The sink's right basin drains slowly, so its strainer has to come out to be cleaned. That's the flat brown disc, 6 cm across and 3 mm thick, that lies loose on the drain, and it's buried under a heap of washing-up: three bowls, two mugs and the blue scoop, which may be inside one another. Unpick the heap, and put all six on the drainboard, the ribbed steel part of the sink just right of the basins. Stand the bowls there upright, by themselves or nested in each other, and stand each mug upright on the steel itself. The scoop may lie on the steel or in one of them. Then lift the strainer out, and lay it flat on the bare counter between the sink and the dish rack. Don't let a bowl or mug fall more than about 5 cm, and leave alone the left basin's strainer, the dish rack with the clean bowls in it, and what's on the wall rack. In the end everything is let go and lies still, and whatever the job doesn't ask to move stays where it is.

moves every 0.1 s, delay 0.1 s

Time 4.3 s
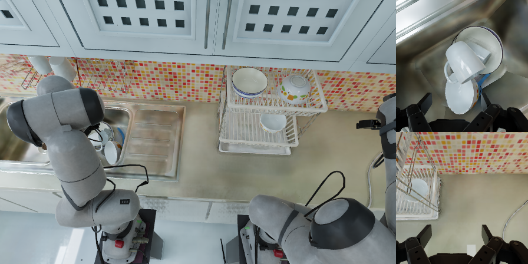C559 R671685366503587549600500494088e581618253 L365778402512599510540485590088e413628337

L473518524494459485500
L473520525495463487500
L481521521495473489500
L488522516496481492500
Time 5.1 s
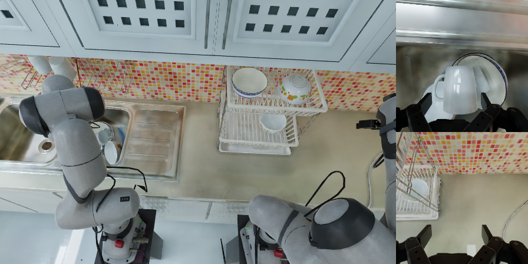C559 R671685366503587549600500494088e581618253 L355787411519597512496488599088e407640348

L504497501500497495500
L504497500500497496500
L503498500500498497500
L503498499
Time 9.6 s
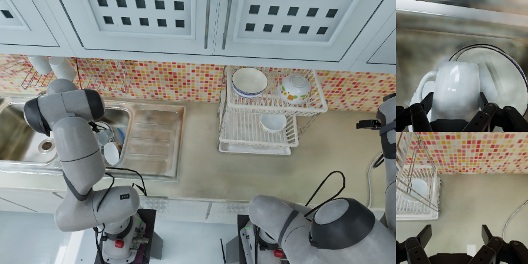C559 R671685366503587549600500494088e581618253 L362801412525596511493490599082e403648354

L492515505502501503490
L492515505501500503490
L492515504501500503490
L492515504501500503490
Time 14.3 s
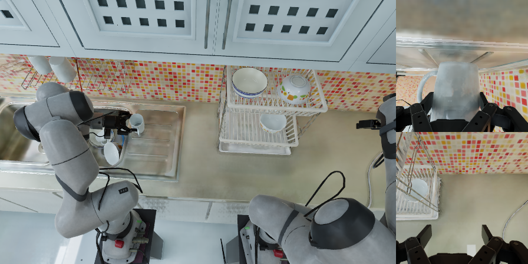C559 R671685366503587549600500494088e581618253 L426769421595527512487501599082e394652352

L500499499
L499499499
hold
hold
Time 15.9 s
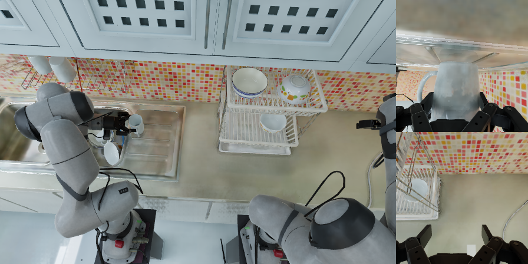C559 R671685366503587549600500494088e581618253 L425769420596525511487506599082e393653352

L496509503497501499514
L496507502498501499506
L496506502498501499506
L496507502
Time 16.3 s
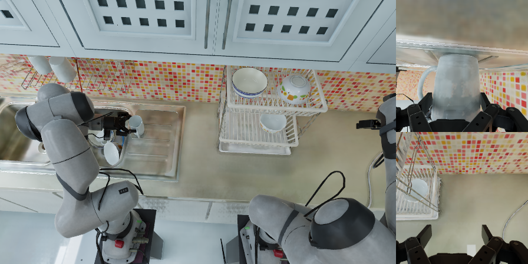C559 R671685366503587549600500494088e581618253 L425769420596524511487506599087e393654353

L496509501
L497510500
L498509499
L499507499
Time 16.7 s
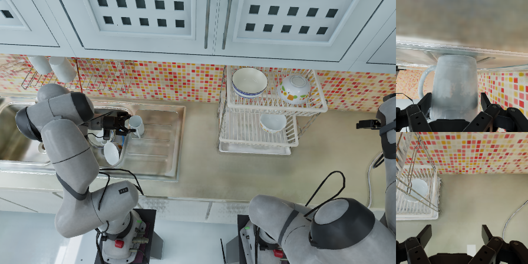C559 R671685366503587549600500494088e581618253 L424770421596524511487507599088e392655353

L500503499
hold
L501498500
L501498500
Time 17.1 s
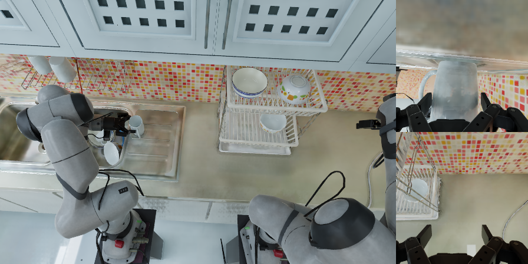C559 R671685366503587549600500494088e581618253 L424772421597524510488508599088e391657354

L501498499
hold
hold
hold
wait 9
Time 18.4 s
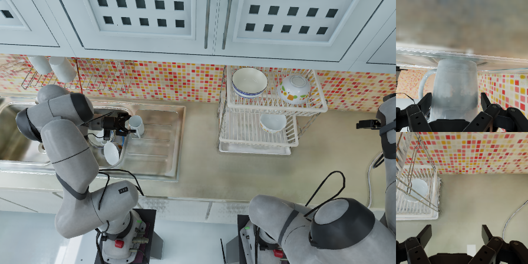C559 R671685366503587549600500494088e581618253 L425771420597524510488508599088e391657354

hold
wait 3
L489499500
L479497498
L470494496
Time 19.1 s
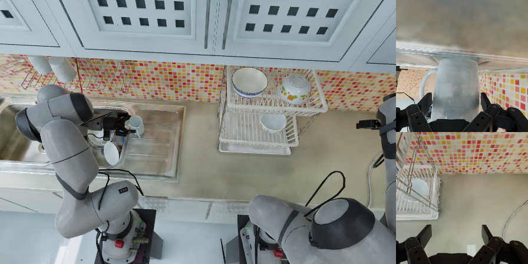C559 R671685366503587549600500494088e581618253 L424771420597524510488508599088e391656353

L465492494501501501500
L464492488503505503500
L465493483505508505500
L464494473510514510500
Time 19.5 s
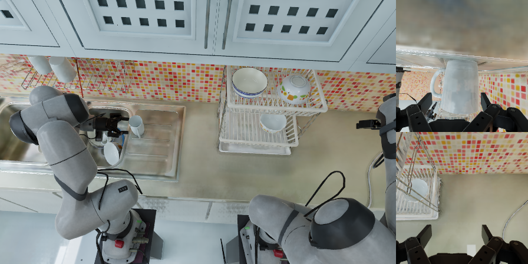C559 R671685366503587549600500494088e581618253 L414769417596527509488507599088e388655351

L463495464515519514500
L463496458519524518500
L464496455521527520500
L468498457523529523500
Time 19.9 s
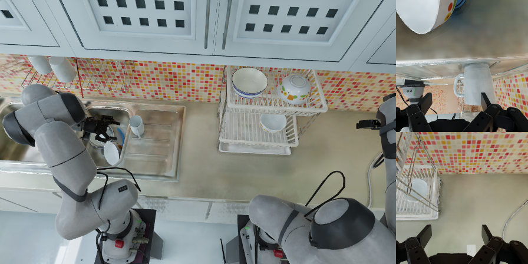C559 R671685366503587549600500494088e581618253 L402768406592540496507494600088e389650348

L473501459524530526500
L480501467525530526500
L486501472525530526500
L490500479524529525500
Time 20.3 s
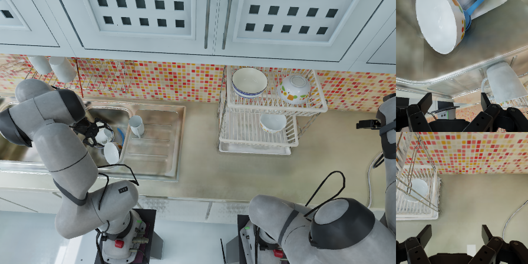C559 R671685366503587549600500494088e581618253 L391768394576563482540477589088e394640342

L492500483522528524500
L493499486522529523500
L493499488523529524500
L493499490525532526500
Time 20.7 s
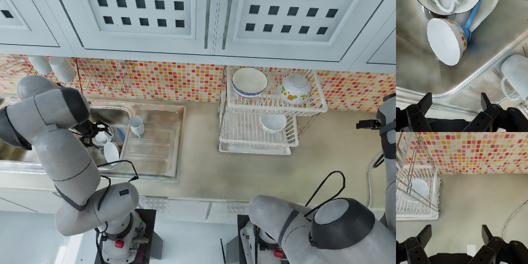C559 R671685366503587549600500494088e581618253 L387769390552583480569473567088e404629334

L494497491526534528500
L496493495527536529500
L498490498528537529500
L498487502527535528500
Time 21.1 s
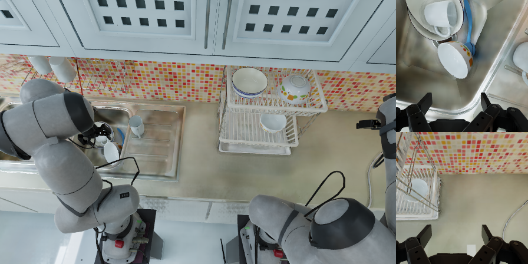C559 R671685366503587549600500494088e581618253 L383769389515599495595487528088e413620321

L498485504525533526500
L494487500518525519500
L491490497513518513500
L492494497507511507500
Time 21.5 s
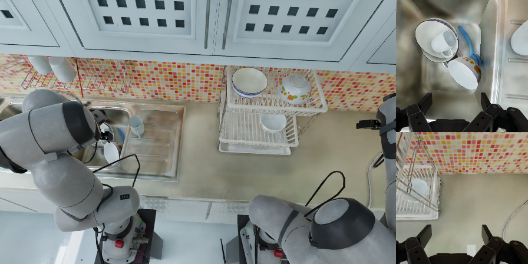C559 R671685366503587549600500494088e581618253 L382766390495599515600505499088e417616313

L492496499504506504500
L493497501502503502500
L494498502
L495498502
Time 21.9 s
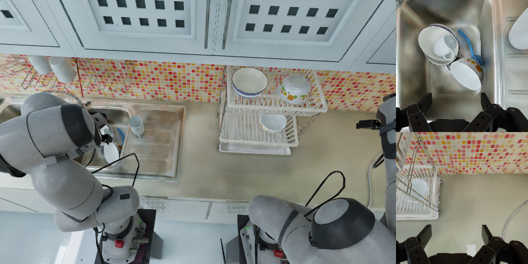C559 R671685366503587549600500494088e581618253 L381766389493598518600508495088e417615311

L495499502
L496499502
L497499501
L498500501
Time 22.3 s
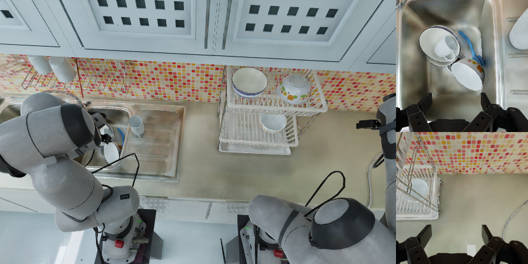C559 R671685366503587549600500494088e581618253 L380765389492598519599509494088e417615311

hold
hold
hold
L496503510501504502500
L492506518501508503500
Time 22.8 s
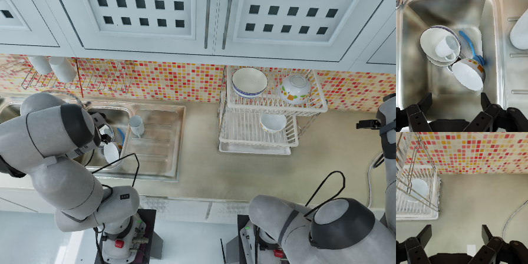C559 R671685366503587549600500494088e581618253 L379765389492598520599510493088e417616312

L489510526503520508500
L488515533504529511500
L485521537505537514480
L482525539505540515480
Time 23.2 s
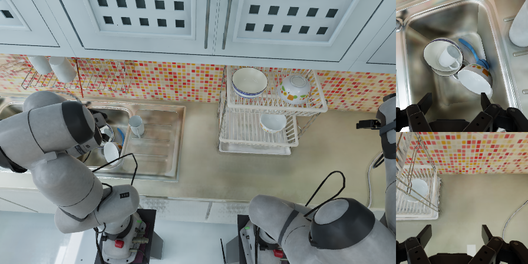C559 R671685366503587549600500494088e581618253 L376765395488596526595519474087e415617315

L477526542505541515464
L474527545506541514474
L468525552506539512475
L463524557506536511485
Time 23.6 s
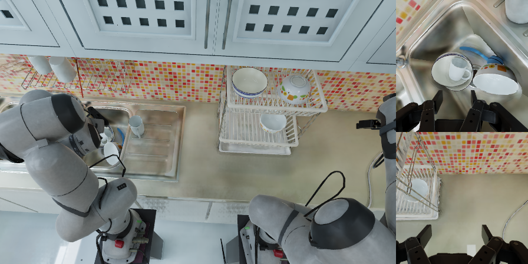C559 R671685366503587549600500494088e581618253 L369769405485592537571536440050e404623323

L460523561505530509494
L461524564505525507500
L473526555504518503500
L483529545502512501500
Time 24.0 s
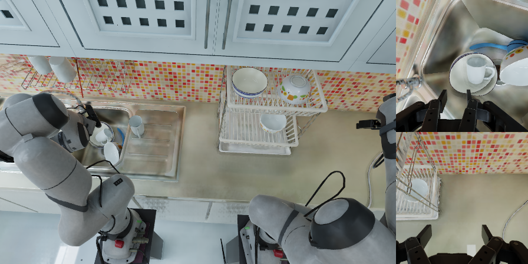C559 R671685366503587549600500494088e581618253 L354773421487588547544547424040e389633329

L494526530501507499500
L501519520500505498500
L505513513499503498500
L505508509499502498500
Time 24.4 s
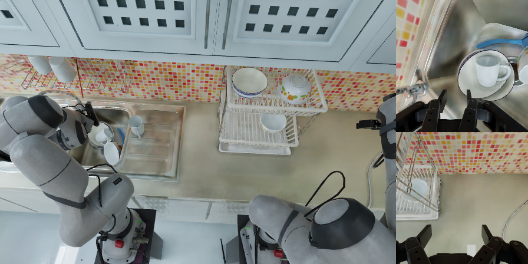C559 R671685366503587549600500494088e581618253 L352778427489587548540548422040e383639332

L505507506
L506507505
L505507504
L503506502
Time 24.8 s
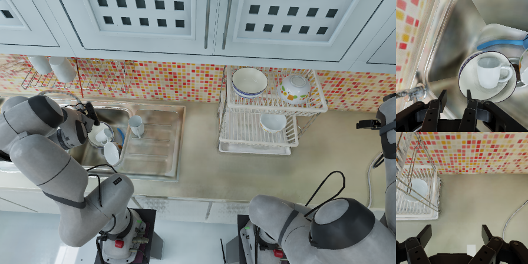C559 R671685366503587549600500494088e581618253 L353779428490587548539548421040e382640332

L501503501
hold
hold
hold
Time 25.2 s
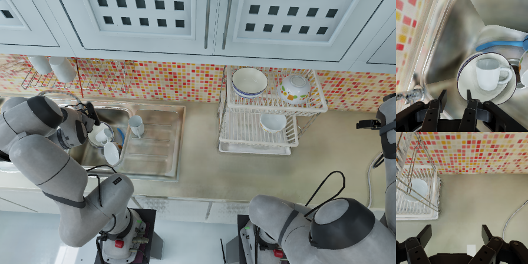C559 R671685366503587549600500494088e581618253 L353780428491587548540547421040e381641333

hold
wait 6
L499509504
L498518510500500501500
L497527515
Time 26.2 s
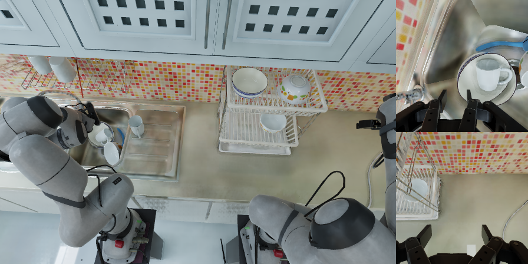C559 R671685366503587549600500494088e581618253 L353780429491587548540547421040e381642333

L496532519500499502500
L495530519
L494527518
L492522517
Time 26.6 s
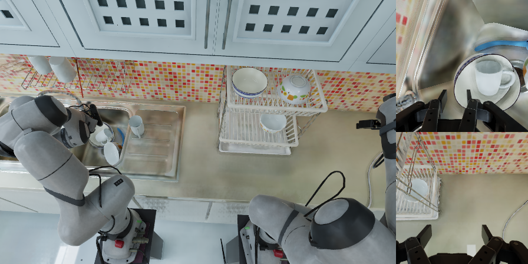C559 R671685366503587549600500494088e581618253 L354787432492588546539545420040e381646338

L491518514502498502500
L491515512502498502500
L492512510502498502500
L493512510502498501500
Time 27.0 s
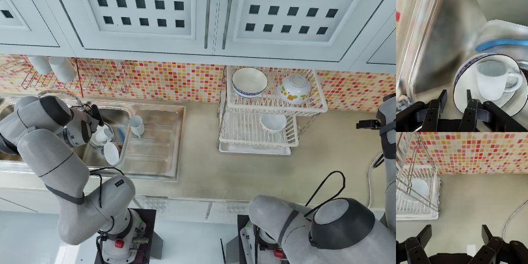C559 R671685366503587549600500494088e581618253 L353792435491589546539545420040e380651342

L494512509502498501500
L494512509502498501500
L495511508502498501500
L496509507502498502500
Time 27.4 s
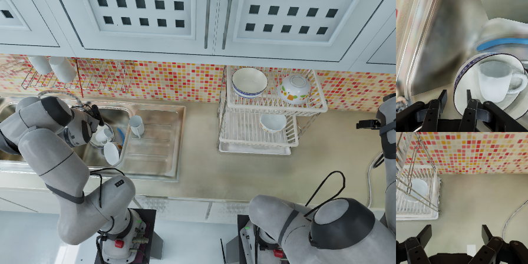C559 R671685366503587549600500494088e581618253 L352794436491589546540545420040e379653343

L496507506502498502460
L496505506502498502460
L496504505502498502464
L495504504502498502474
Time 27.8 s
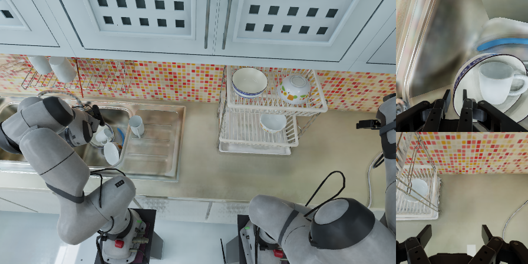C559 R671685366503587549600500494088e581618253 L352795436491589546540545420021e380654344

L496504503502499501484
L498503502502500501492
L498500502501501501493
L499500502501501501493
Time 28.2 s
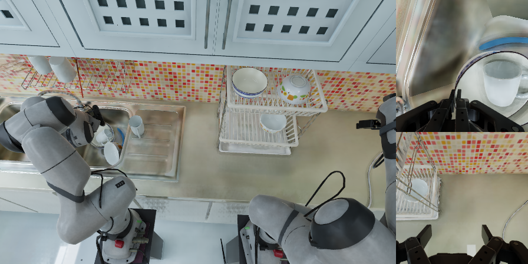C559 R671685366503587549600500494088e581618253 L352796437490588547541547422007e380655345

L499500501500501501493
hold
hold
hold
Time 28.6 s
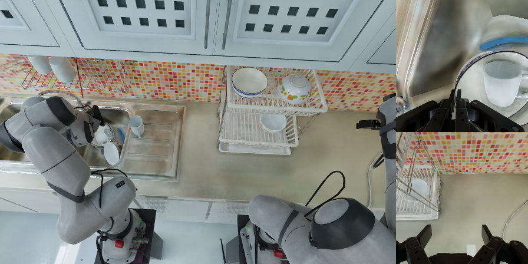C559 R671685366503587549600500494088e581618253 L352796437489588547540547422007e380655345

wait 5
L499492497
L499485495
L500476490499502501493
L500468486499503501493
L501459480498504502493
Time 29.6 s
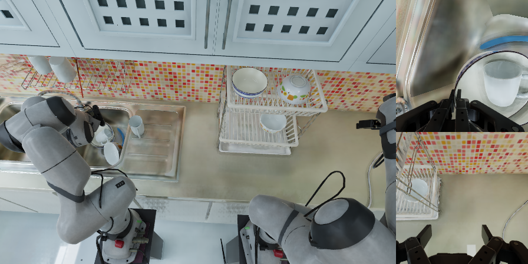C559 R671685366503587549600500494088e581618253 L351795437489587547539548421007e380654345

L504454473497505502493
L509452468496507502493
L513452463495508503493
L519450456493511504493
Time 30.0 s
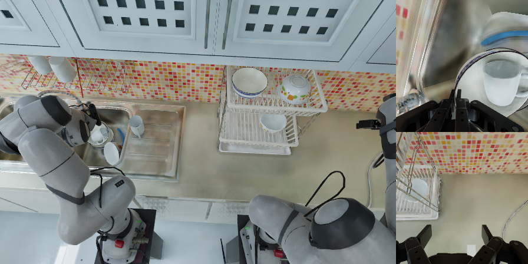C559 R671685366503587549600500494088e581618253 L349787434488587548535549420007e381648340

L523448450491512505493
L532446443489514507493
L538444438488516509493
L549448437487516510493
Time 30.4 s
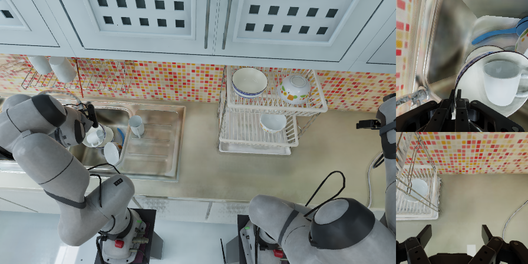C559 R671685366503587549600500494088e581618253 L352776426488588546523547415007e386637332

L557452437486516510493
L565458440485515510493
L570463443485515510493
L572468448486514511493
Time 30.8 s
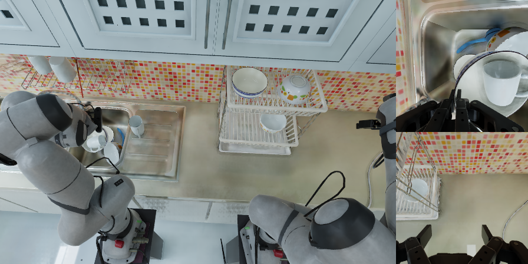C559 R671685366503587549600500494088e581618253 L366766414488591539505539408007e399624322

L571471450487513511493
L568474453488510511493
L566476455488509511493
L566478457488509511493
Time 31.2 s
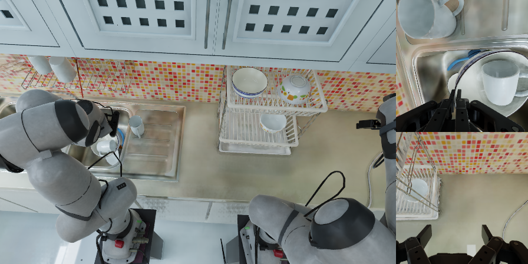C559 R671685366503587549600500494088e581618253 L389761405486594530487529405007e414617313

L566480459489509512493
L565481462489509512493
L564483463489508512493
L562484467489508512493
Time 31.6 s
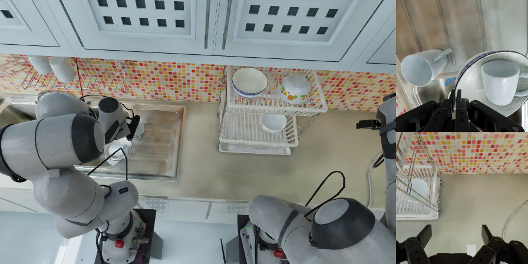C559 R671685366503587549600500494088e581618253 L414757397482596522472516405007e427613304

L560486471489509512493
L558489478489509512493
L556491485488509512493
L554495498488509512493
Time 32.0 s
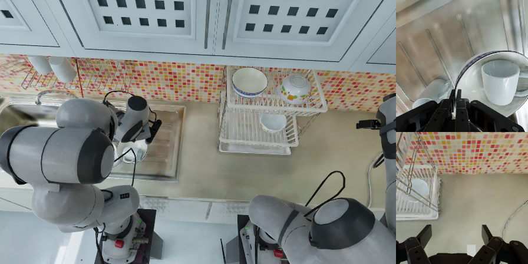C559 R671685366503587549600500494088e581618253 L434756392478596515460506408007e432613299

L554500508487509511493
L551509521485509510493
L548516531484509510493
L540524539485509509493
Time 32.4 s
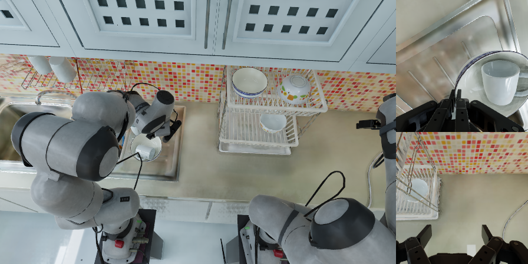C559 R671685366503587549600500494088e581618253 L456755395472596506448490415007e434616310

L534530544485508509493
L520531537489505508493
L510529529492503507493
L498518518496501507493
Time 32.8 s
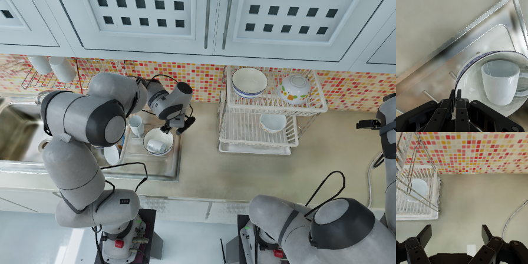C559 R671685366503587549600500494088e581618253 L467764404470595498442480421007e433623330

L490505510498500508493
L486494506500500508493
L484487504501500509493
L483485502502500509493
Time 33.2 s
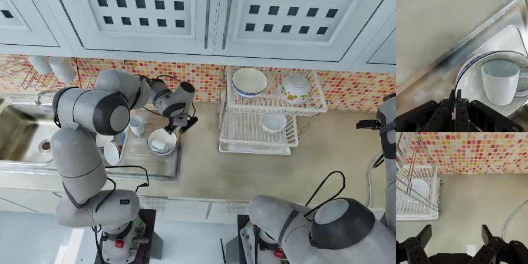C559 R671685366503587549600500494088e581618253 L470770407471596494441477423007e433629339

L483486501502500508493
L486488499502500507493
L489490498501500505493
L493492497501500503493
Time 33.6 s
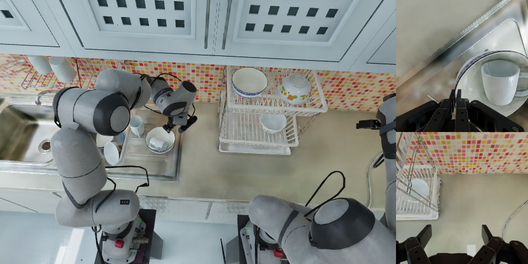C559 R671685366503587549600500494088e581618253 L467768408466594495442475422007e433629339

L497495497
L499499497
L500501496
L500502496
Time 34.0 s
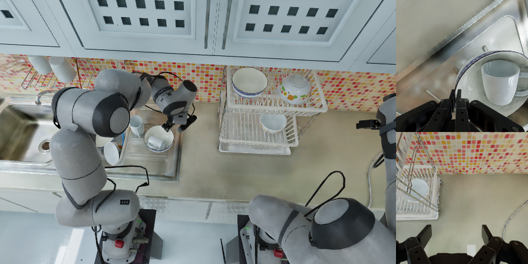C559 R671685366503587549600500494088e581618253 L466766408464593496443474422007e433628337

L500502497
hold
hold
hold
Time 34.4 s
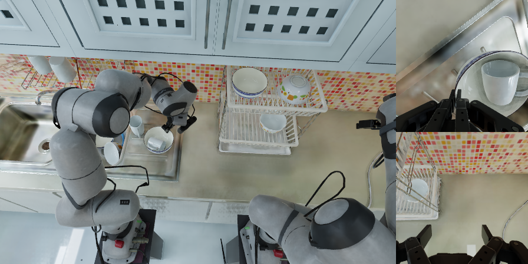C559 R671685366503587549600500494088e581618253 L465766407463593495443474422007e433628337

hold
hold
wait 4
L501501501
hold
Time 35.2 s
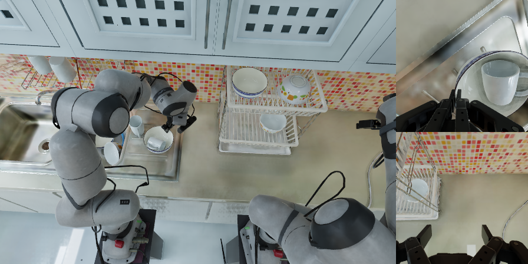C559 R671685366503587549600500494088e581618253 L465766407464593495443474422007e433628337

hold
hold
L500506500500500498493
L499510500500500497493
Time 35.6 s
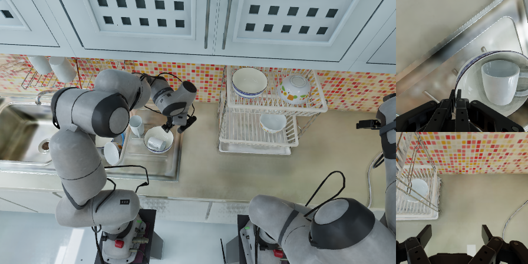C559 R671685366503587549600500494088e581618253 L466766407464593496443475422007e433628337

L498513500500500496493
L497514500500500496493
L497514501500500497493
L498514502
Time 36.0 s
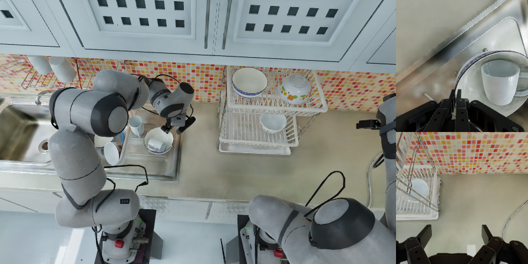C559 R671685366503587549600500494088e581618253 L465769407468595496442478421007e432628337

L500514502
L501513503
L501512503
L501510503499500500522
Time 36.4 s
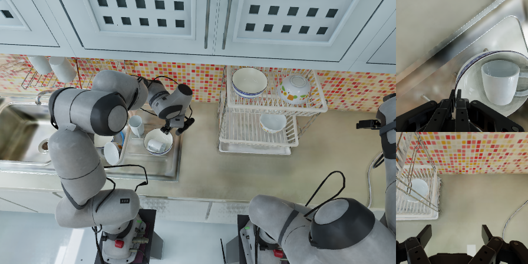C559 R671685366503587549600500494088e581618253 L465771407469595497441478422007e431628338

L501509503499500500522
L501507504500499500521
L501507504500499500511
L501507504
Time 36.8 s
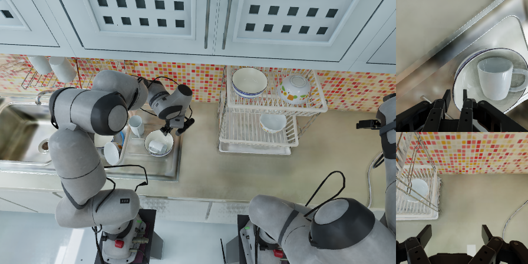C559 R671685366503587549600500494088e581618253 L465771407469595497441478422029e431628338

L501507504
L501507503
L503507503
L504507502
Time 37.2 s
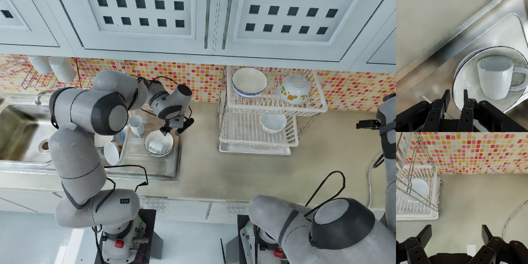C559 R671685366503587549600500494088e581618253 L464772407468595497442478422029e431629339

L504505502
L502503501
hold
hold
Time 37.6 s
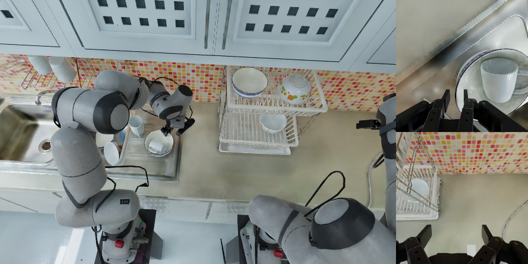C559 R671685366503587549600500494088e581618253 L465773407469595496442478422029e432630340

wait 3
L502490500
L505481500
L507471498
L508463494499500499500
